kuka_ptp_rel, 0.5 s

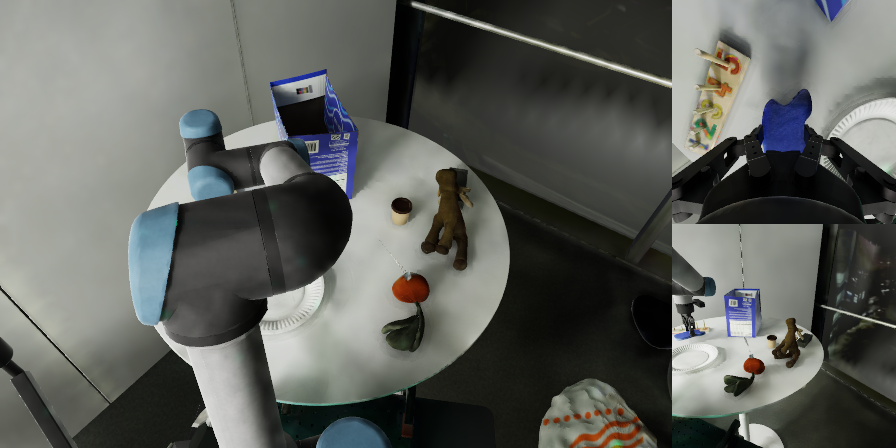R joints -155 -70 99 -118 -90 49, 472 375 49, -1 1 -100, -39 -92 0, 59. Camera -202 -4 870, 66 11 -75, 17 -99 0

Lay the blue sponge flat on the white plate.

PTP_REL {A1 -2.86, A2 -6.54, A3 7.62, A4 -1.19, A5 0.02, A6 3.00}
GRIP(18.8)
